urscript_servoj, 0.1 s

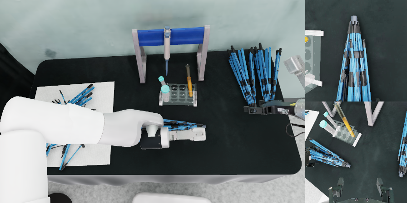R joints 41 80 -42 -102 90 55 16, 439 -285 219, 39 54 -75, 43 -82 -37, 70. L joints -99 16 130 -102 -88 49 20, 399 36 56, 37 -4 -93, -93 -7 -37, 70. Camera 152 -11 876, 42 10 -90, 3 -100 -9
servoj([0.7089, 1.3996, -0.7381, -1.7876, 1.5761, 0.9517, 0.2759]) # right
rq_move(0) # right
servoj([-1.7278, 0.2802, 2.2616, -1.7791, -1.5275, 0.8507, 0.3432]) # left
rq_move(0) # left

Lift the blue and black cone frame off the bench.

servoj([0.6981, 1.4102, -0.7436, -1.7879, 1.5780, 0.9325, 0.3212]) # right
servoj([-1.7174, 0.2748, 2.2665, -1.7671, -1.5212, 0.8445, 0.3388]) # left
